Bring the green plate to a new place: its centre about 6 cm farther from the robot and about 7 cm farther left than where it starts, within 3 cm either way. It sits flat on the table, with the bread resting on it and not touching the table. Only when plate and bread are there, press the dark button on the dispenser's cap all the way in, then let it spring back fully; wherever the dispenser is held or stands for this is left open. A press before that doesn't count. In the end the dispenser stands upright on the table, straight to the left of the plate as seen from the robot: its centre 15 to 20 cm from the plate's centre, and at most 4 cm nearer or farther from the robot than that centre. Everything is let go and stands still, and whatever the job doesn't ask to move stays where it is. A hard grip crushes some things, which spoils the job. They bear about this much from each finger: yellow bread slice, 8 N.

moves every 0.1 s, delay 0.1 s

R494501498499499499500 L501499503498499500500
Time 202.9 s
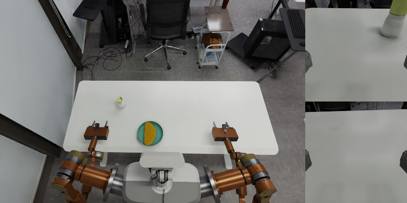C561 R612828385500538593600504498084e619811233 L389828391503538593600499497084e386813240

R487502496498497499500 L502498505496498499500
R486501496498497499500 L503497507496498498500e484505514
R489501497498498499500 L503498506497499498500e476503512
R488502497498497500500 L502498505497499500500
R486502496498497499500 L502498506496498499500
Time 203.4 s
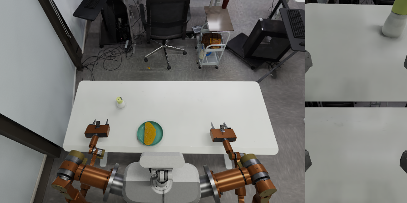C561 R607829383497541591600502503084e618811233 L390828394501544590600499499084e382815247

R486502496498497499500e493501500 L503497507496498498500e478504519
R486502496498497499500 L503497506496498498500e470503521
R486502496498497499500 L502497506496499499500
R486501496498497499500 L503497507496499499500
R486501496497497499500 L503498507495498499500
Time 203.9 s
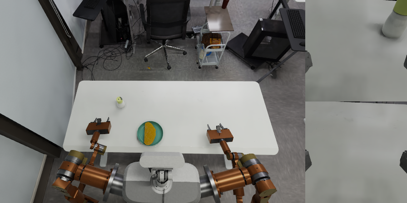C561 R600829381493545589600500508084e616811233 L392827397499551586600496503084e376818257

R489502497498498500500 L502498505496499499500e482502520
R489502497499498500500 L503497506497499498500e478500519
R486502496498497499500 L502498506496498499500
R485502496497497499500 L503497507496498499500
R486501496498497499500 L503497507496498498500e493502523
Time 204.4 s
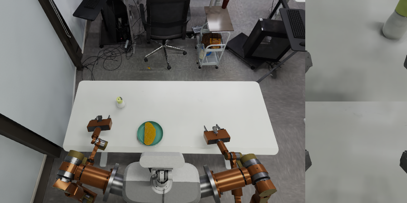C561 R593830379490549587599499513084e614812233 L394825400497558581600495507084e372820269

R486501496498497499500 L504497507496498498500e491502523
R486502496498497499500 L503498506496499499500
R486502496498497499500 L503498506496499499500
R488502496498497499500 L502498506497498499500
R488501497498497499500 L503497506497498498500
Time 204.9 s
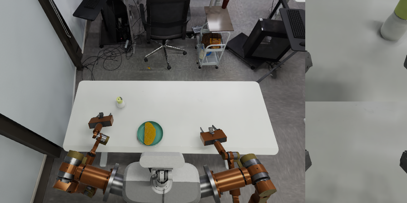C561 R586831377486552584598497518084e612813234 L396824404496564577599494510084e372821281

R487502496498497499500 L504497506496498498500e499501523
R486502496498497499500 L503498507496498499500e498500525
R486502496497497499500 L503498507496499499500
R486501496498497499500 L503497507495499498500
R485501496498497499500 L503497507495498498500
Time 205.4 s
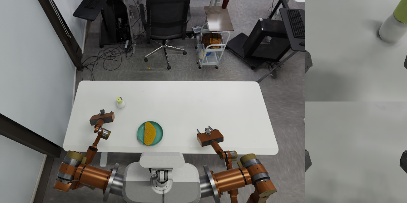C561 R579832375483556581597496523084e610814236 L398823407496570571599492513084e374822293

R485502496497497499500 L504497507496498499500
R488501497498498499500 L503498505497498499500
R488501496499498499500e504502505 L502498505497498498500
R486502495498497499500e506503506 L503498506496498498500
R487502496498497499500 L504497507496498498500
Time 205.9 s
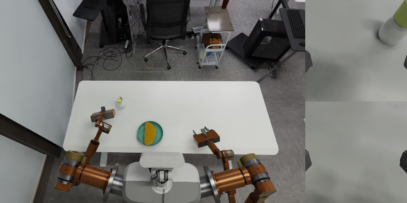C561 R572832373480559578596495528084e608815238 L400822410494575566598492517084e378821304

R486502496498497499500 L504497507496498499500
R486502496497497499500 L503498507496498499500
R486501496498497499500 L504498506496499498500e501495521
R486501496498497499500e503503508 L504497506495498498500e501495521
R488502496498497499500e505504509 L502498506496498499500
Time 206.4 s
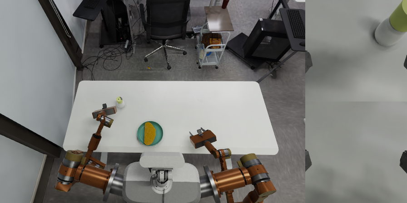C561 R564833371477563574594495534084e606816241 L402821414494581559597492521084e381819314

R488501497498497499500 L503498506497499499500
R487502496498497499500 L503498506496498498500
R486501496498497499500 L503497507496498498500
R486502496498497499500 L503498506496498499500
R486502496498497499500e503504511 L503498506495498499500
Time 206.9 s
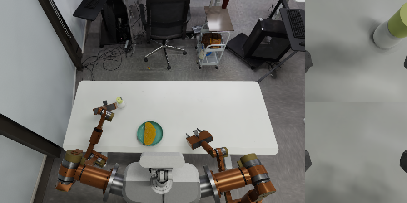C561 R558834369474566571592494539084e605818245 L403819417493585553597492525084e385816324

R486502495498497499500e505505513 L503497507495498498500
R487501496498497498500 L504497507496498498500
R489501497498498499500 L504498505497499499500
R488501497498498499500 L503498505497499499495
R486502495498497499500e502504513 L503499506496498498495e499492516
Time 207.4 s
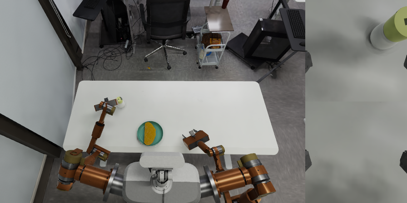C561 R551834367473569567590494543084e605820249 L405818421494589546596493528081e388813333

R486501495498497499500e505505515 L503498507495498498500e499491517
R487502496498497498500 L503497506495498499500
R486502496498497499500 L503497506496498499500
R486501496498497499500 L503498507496498499500
R487501496498497499500e501504515 L503498506496498498500
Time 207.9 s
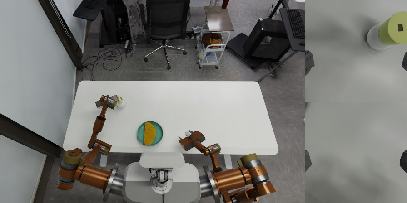C561 R544835365471572562587494548084e603821254 L407817424494592538595494532080e390809341

R488502497498497499500e505504516 L503498505497498498500
R489502497498497499500 L503498506496498499500
R487501496498498499500 L504498506496498499500
R486501495498497499500 L504497506496498498500
R486502495498497499500e502504517 L503498506495498498500
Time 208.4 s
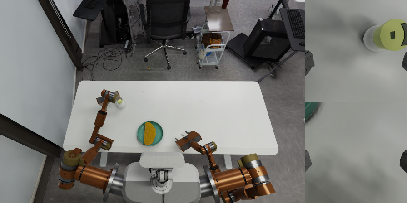C561 R537836363469575558585494553084e601823260 L409816427495595530593494535080e394804348

R487502496498497498500e503504520 L503498507496498499500
R487502497498497498500 L503498507496498499500
R487502496498497499500 L503498506496498498500e499490513
R489501496498497499500 L503498505496498499500e498491511
R489501496498498499500e501503518 L502498505496499499500
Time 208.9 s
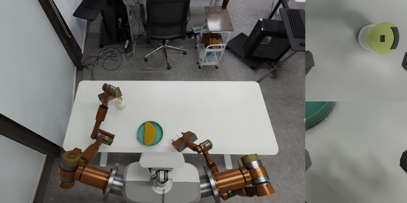C561 R530837361467578553582495558084e600824267 L412815431496597522592495539080e396799354

R487502496498498499500e503503521 L503497506496498498500
R487502497498497498500 L503497506496498499500
R487501496498497499500 L504498506496498499500
R486501495498497499500 L504498506496498498500
R487502495497497499500e499501519 L503498507496498498500
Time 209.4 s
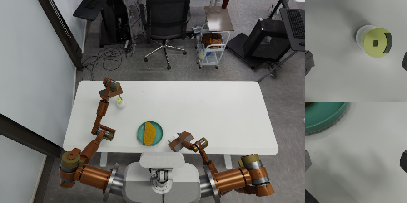C561 R523837358466581548578496562084e598825274 L414814434497599515591497542080e398794360

R486502496498497499500e501501522 L503498507495498499500
R489502498499497498500 L503498505496498499500
R489501497498498499500 L502500504497498499500
R488501495498498499500 L502504504497499499500
R487502495498497499500e499500520 L502505504497499499500
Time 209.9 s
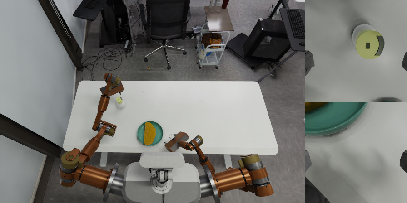C561 R516838356466583543575497566084e595825281 L416814437498600507590499544080e400789364

R488502496498497499500e502500524 L502504504497498499500
R490501498498497498500 L502504504498498499500
R491501498498498498500 L501504503498499499500
R491502497 L501503502
R492502497499498499500e503499516 L501503503498499499500
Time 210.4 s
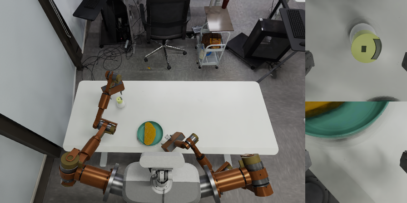C561 R510839355465586538572498569084e593824288 L417815438499600503589500546080e402786366

R493501497e506499521 L501503502
R495501499499498499500 L501502502498499499500
R497501499 L500502501
R497501499 L500503500
R496502499e504499513 L500505500
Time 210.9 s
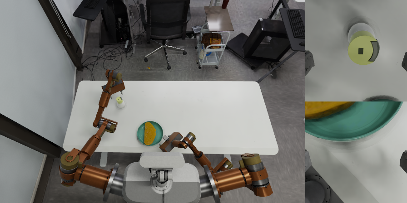C561 R507839354465587536570499571084e593824293 L417816440500600500589500546080e402785368

R496501499499499500500e505498517 L500506500
R497501500 L499506500
R496501499500499499500 L499506499
R496501498 L500505499
R496501498499499499500e502498514 L500505499
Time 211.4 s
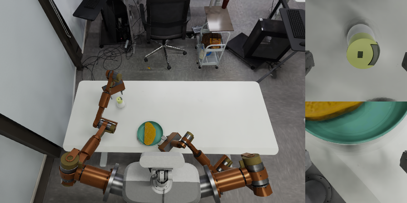C561 R504839353465587535569499572084e593823298 L417819440500600501588500547080e402785367

R497502499e503497517 L499506500
R497501500 L499506500
R497501499499499499500 L500505499
R497502499 L499505499
R496501499e501498512 L500506499
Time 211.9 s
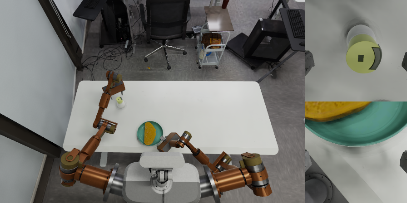C561 R502839352465588533568500573084e593822302 L417821440500600501588500547080e401786366

R498501499e504498514 L500504500
hold
hold
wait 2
R501505501498499498500 L504501496500501500500
R502510501496499496500 L510503493500503500500
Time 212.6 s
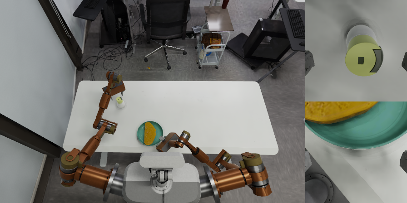C561 R502840352466589531567500574084e593822306 L417822440500600501588500547080e402787366

R501509500497500496500 L510503494
R501510501496500495500 L505505497500501500490
R502513501495500494500e496495517 L501508499500501500490
R502513501495500494500e498494519 L500509500
R502512502496499495500 L500507500
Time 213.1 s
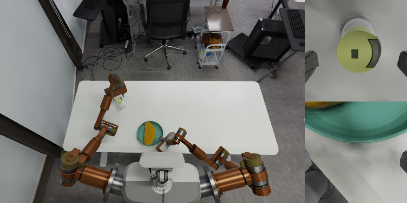C561 R503847352475594523567500574084e590820310 L420825438500600501590500544071e403789364

R499510503497499496500 L500508500500500500494
R497509505497500496500 L499510500500500500494
R493505507 L499506499
R490501509e495493516
R493500505e500494516
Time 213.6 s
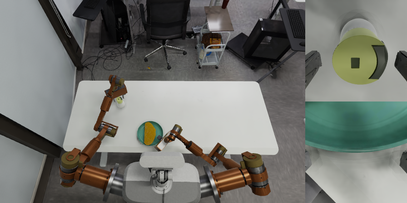C561 R500851355479596518567500574084e587818315 L420828438500600501590500544066e402790363

R494500506
R491500509 Le494499501
R491500508 Le493499501
R491500507
R491500508e496492516
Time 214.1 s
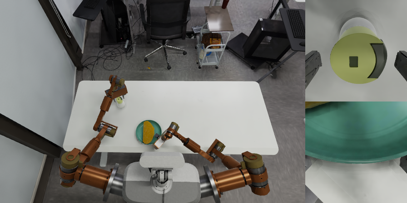C561 R496851358480596518567500574084e584815321 L420828438500600500590500544066e401790363

R490499509e497491518
R490499510
R492500508
R492500507
R492500506
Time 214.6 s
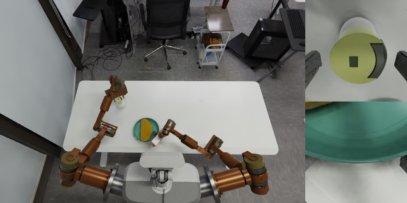C561 R492851363480596518567500574084e582812327 L420828438500600500590500543066e401790363

R493500506e498492514
R493500506e500492515
R494499507
R495500505
R496500504
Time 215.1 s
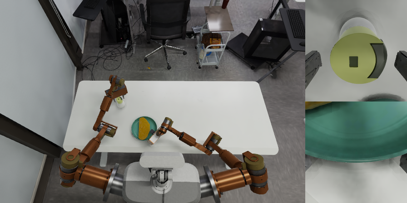C561 R488851366480596518567500574084e580809331 L420828438500600500590500543066e401790363

R496500504
R497500503
R498500502e501496508
R497500502e501495509
R497499504
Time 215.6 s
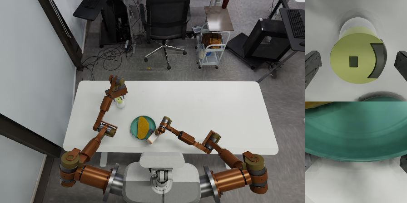C561 R486851367479596518567500575084e578808333 L420828438500600500590500543066e401790363

R497500504
R496500503 Le495499501
R497500503 Le494499501
R497500503
R497500503
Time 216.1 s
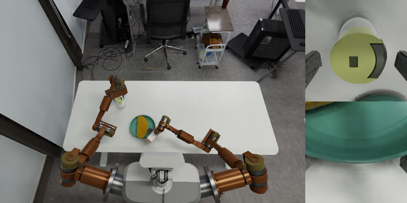C561 R485851369480596518567500574084e577806334 L420828438500600500590500544066e400790363

R497500503
R496500503
R497500503
R499500502
hold
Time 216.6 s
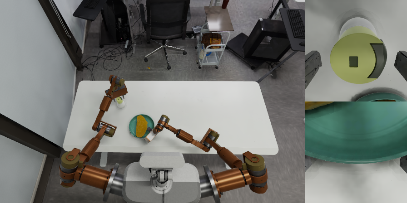C561 R483851370480596518567500574084e576806335 L420828438500600500590500543066e400790364

hold
hold
R503497497 L501500500500500500491
R507495494 L500500500500500500491
R509493494 L500500500500500500477
R509492493 L500500500500500500478
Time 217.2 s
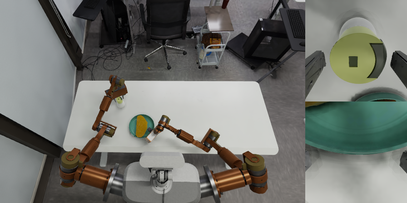C561 R485849368479596519567500575084e577806335 L420828438500600500590500544045e400790364

R508492493 L500500500500500500493
R508492493 L501500500500500500494
R505495496 L500500500500500500494
R504494497 L500500500500500500495
R505490496 L500500500500500500505
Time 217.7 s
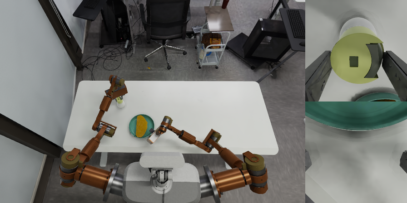C561 R488845365480596519567500575084e579807334 L420828438500600500590500544043e400790364

R505488496
R505489496
R504491497
R504493497
R503493497 L500498500
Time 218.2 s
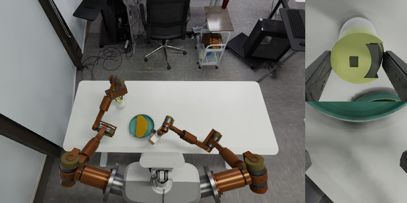C561 R491840363480596519567500575084e580807335 L420828438500600500590500544043e400790364

R503493498 L500497500
R503493498 L500497500
R502494499 L500497500
R502494499 L500497500
R502495499 L500497500
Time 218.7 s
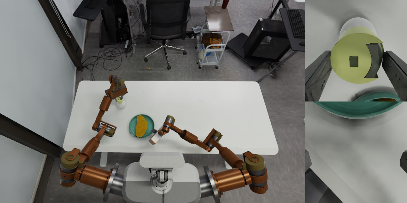C561 R492836362480596518567500575084e580806336 L420828437500600500590500543043e400789364

R502496499 L500497500
R502496499 L500498500
R501496499 L500498500
R501496499 L500498500
R503492497 L500492501
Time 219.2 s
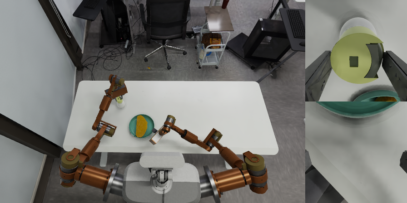C561 R493834361480596518567500575084e580806336 L420826437500600500590500543043e400789364

R504489496 L500487500
R502493498 L500491500
L500497501
hold
hold
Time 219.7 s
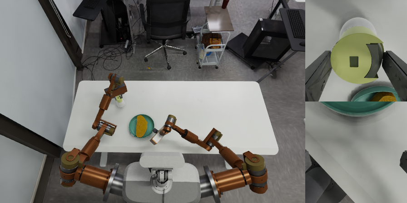C561 R494831360480596519567500575084e580806337 L420823437500600500590500544043e400789364

hold
L500500489
L501500478
L502501470
L502502466
L502502465
L501502479
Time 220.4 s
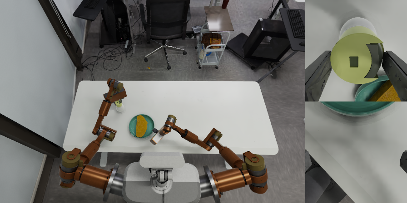C561 R494831360480596519567500575084e580806337 L420822422500600501590500544043e399796357

L502501479
L503500470
L503501466
L501502478
L501501478e494509488
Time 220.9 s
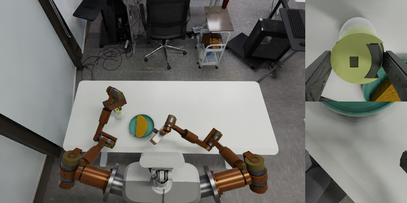C561 R494831360480596519567500575084e580806337 L421823409500600500590500544043e400804348

L502500469e494512483
L502501465
L501501479
L501503479
L502503470
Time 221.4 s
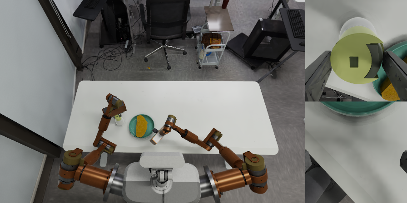C561 R494831360480596519567500575084e580806337 L421822395500600501590500544043e398809340

L502504474e493509484
L501510488e487506489
L500516495
L500514497
L499509499
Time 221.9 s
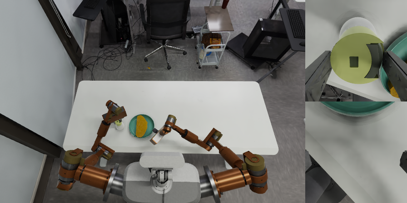C561 R494831360480596519567500575084e580806337 L422828387500600500590500544043e395813334

L500504500500500500517
L500501500500500500517e494499501
L500501500500500500505e494499501
hold
hold
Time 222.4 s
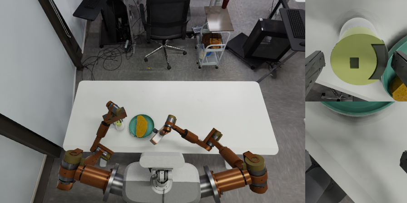C561 R494831360480596519567500575084e580806337 L422829388500600501590500544060e394813333

hold
L500493500500500500506
L500485500500500500506
L500475501500500500514
L500468501500500500512
L501472501501500500509e501488520
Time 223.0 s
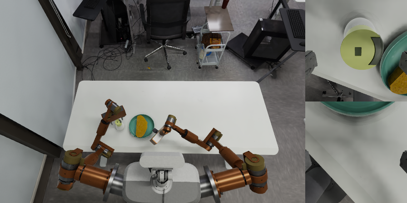C561 R494831360480596519567500575084e580806337 L421820387499600500590500544077e395811338

L501479501501500500506e496490516
L500490501
hold
hold
hold
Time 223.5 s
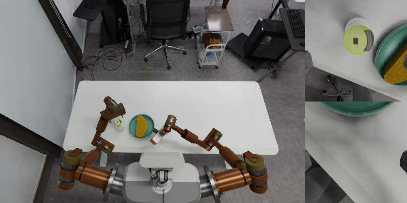C561 R494831360480596519567500575084e580806337 L422814388500600501590500544083e396807343

hold
hold
hold
hold
hold
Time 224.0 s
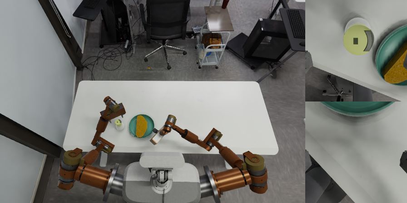C561 R494831360480596519567500575084e580806337 L422814388500600501590500544083e396807343

hold
hold
hold
hold
hold
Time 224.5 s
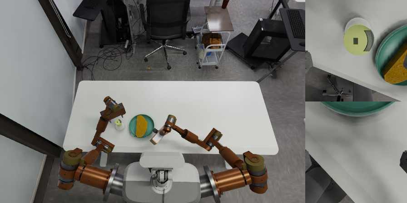C561 R494831360480596519567500575084e580806337 L422814388500600501590500544083e396807343

done
